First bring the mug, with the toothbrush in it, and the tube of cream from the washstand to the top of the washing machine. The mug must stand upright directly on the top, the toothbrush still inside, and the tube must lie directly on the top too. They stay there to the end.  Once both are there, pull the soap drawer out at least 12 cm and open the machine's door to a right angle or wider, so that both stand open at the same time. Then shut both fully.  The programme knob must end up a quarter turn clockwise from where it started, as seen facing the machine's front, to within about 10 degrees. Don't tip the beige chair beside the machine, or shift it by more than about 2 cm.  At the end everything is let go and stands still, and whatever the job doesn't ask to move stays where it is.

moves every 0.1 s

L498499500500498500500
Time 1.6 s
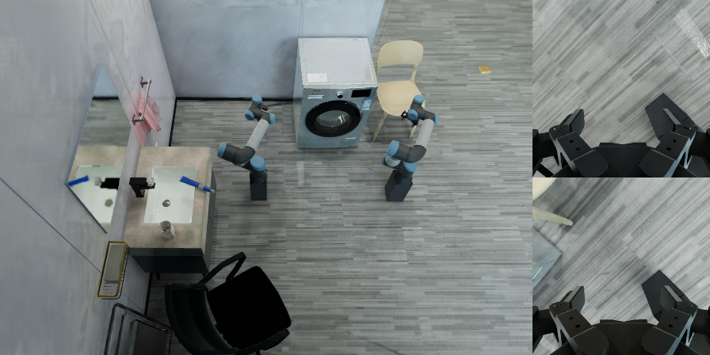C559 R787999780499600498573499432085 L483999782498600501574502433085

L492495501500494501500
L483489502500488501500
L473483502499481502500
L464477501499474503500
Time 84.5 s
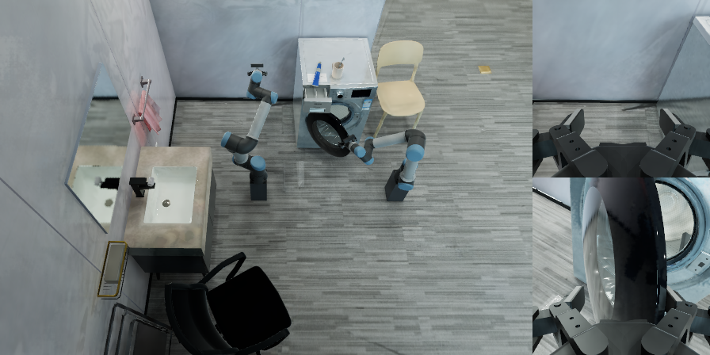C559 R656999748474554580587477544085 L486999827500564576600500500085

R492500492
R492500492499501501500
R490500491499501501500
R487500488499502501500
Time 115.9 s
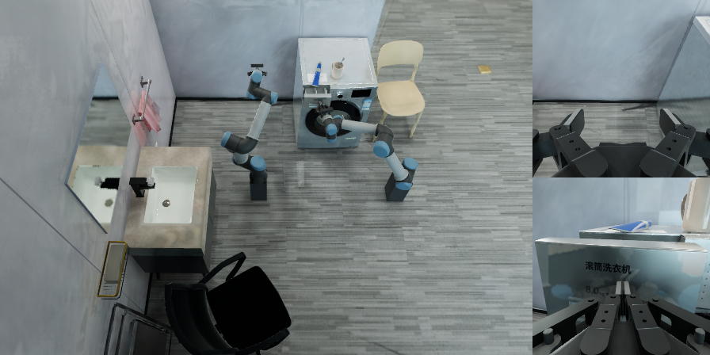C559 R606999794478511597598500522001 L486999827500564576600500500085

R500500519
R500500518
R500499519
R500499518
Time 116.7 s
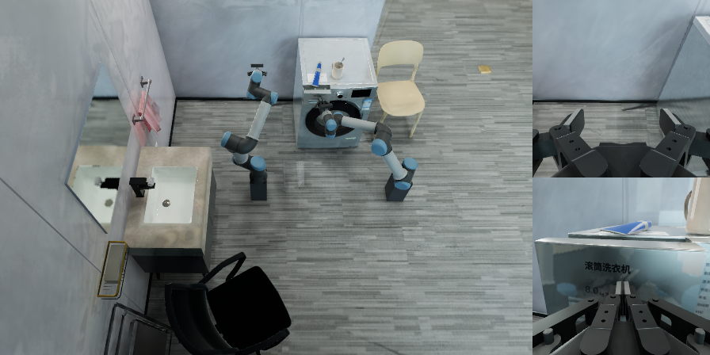C559 R606999804478511597598500522001 L486999827500564576600500500085

R500500513
R500500512
R500500511
R500500510
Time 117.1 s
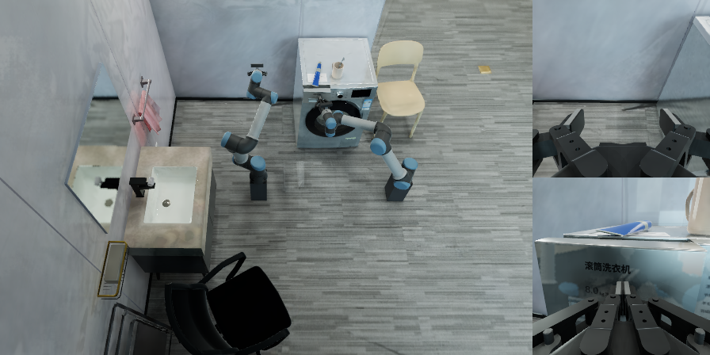C559 R606999807478511597598500522001 L486999827500564576600500500085

R500500509
R500500509
R500500508
R500500508
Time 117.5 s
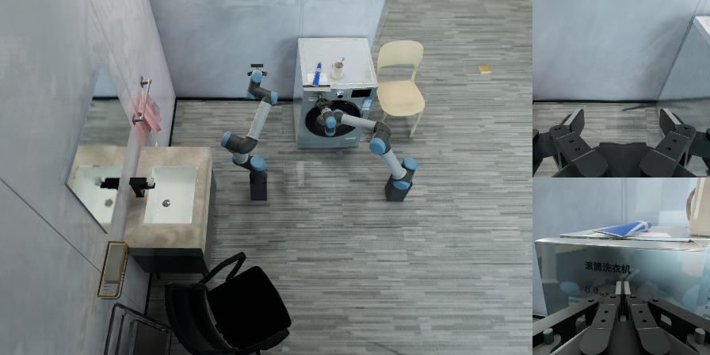C559 R606999810478511597598500522001 L486999827500564576600500500085

R500500507
R500500506
R500500506
R500500505
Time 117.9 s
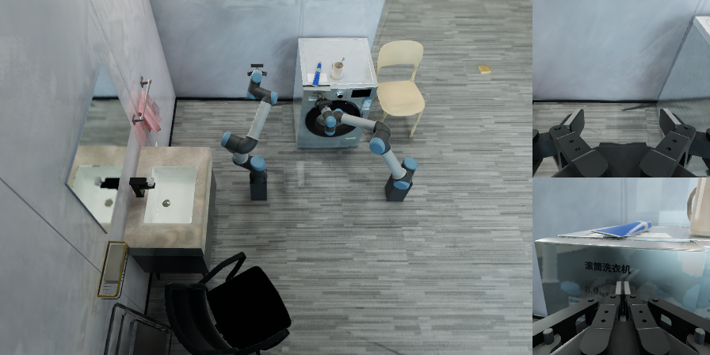C559 R606999811478511597598500522001 L486999827500564576600500500085

R500500505
R500500505
R500500505
R500500505
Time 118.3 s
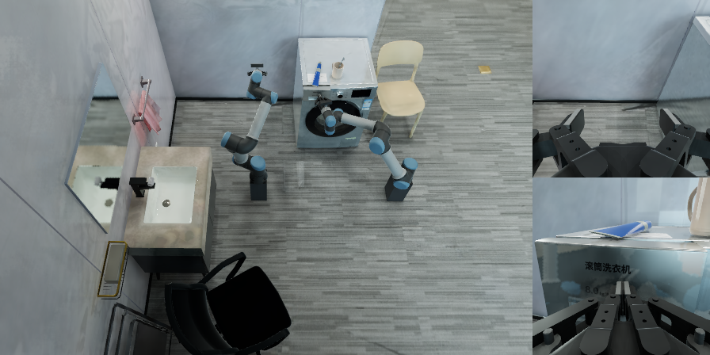C559 R606999812478511597598500522001 L486999827500564576600500500085

R500500505
R500500505
R501500505
R501500504
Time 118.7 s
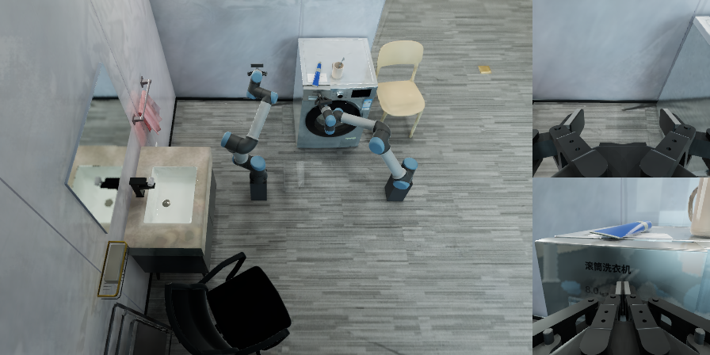C559 R606999813478511597598500522001 L486999827500564576600500500085

R500500505
R500500505
R500500504
R501500503
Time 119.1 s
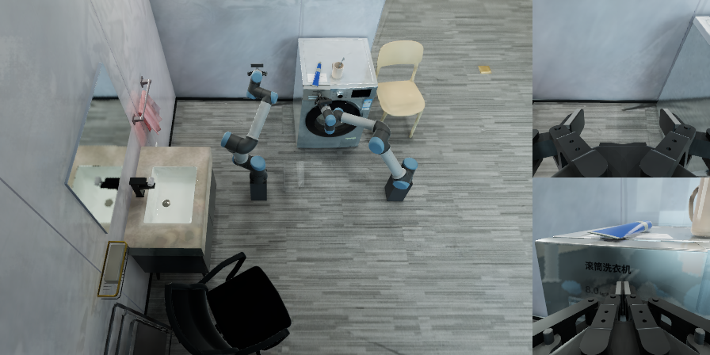C559 R606999814478511597598500522001 L486999827500564576600500500085

R501500502
R501500502
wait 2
R500500501
R500500502
R500500502
R500500502
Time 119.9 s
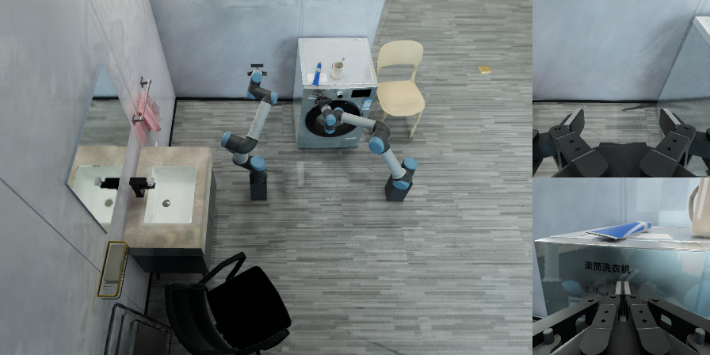C559 R606999815478511597598500522001 L486999827500564576600500500085

R500500502
R500500503
R500500503
R500500503
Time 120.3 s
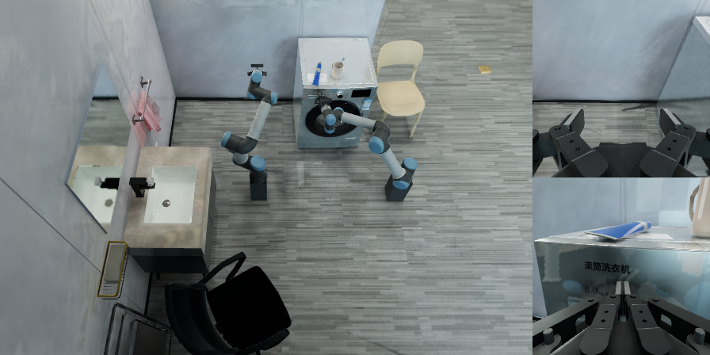C559 R606999816478511597598500522001 L486999827500564576600500500085

R500500502
R500500502
R499500502
R499500503
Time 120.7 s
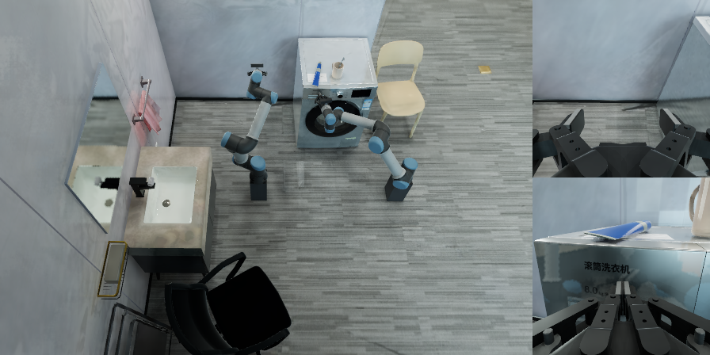C559 R606999816478511597598500522001 L486999827500564576600500500085

R499500502
R500500500
R500500500
R501498501
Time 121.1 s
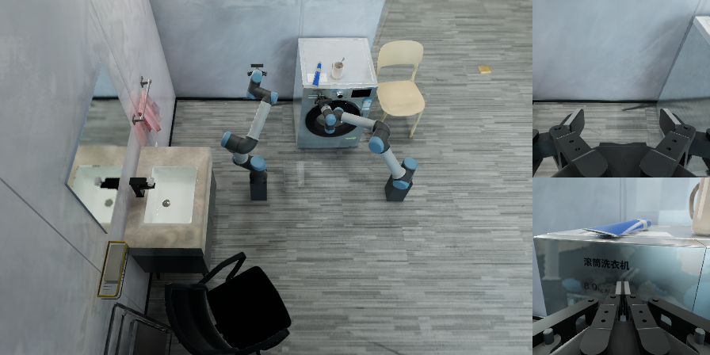C559 R606999816479511597598499522001 L486999827500564576600500500085

R500497501
R501499499
R500495500
R500496499
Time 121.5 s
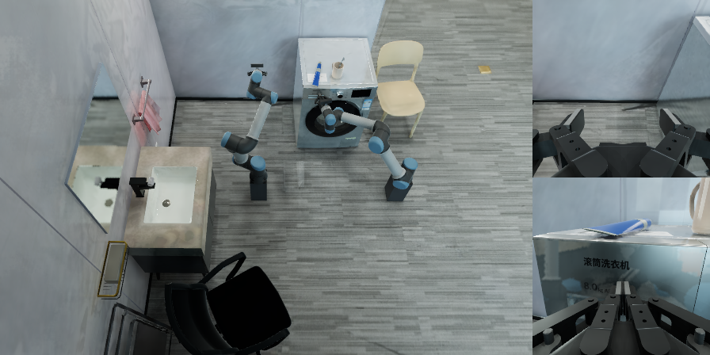C559 R606999816479512597598499522001 L486999827500564576600500500085

R503485488500500500540
R500500500500500500540
R500500500500500500540
R499508505500500500540
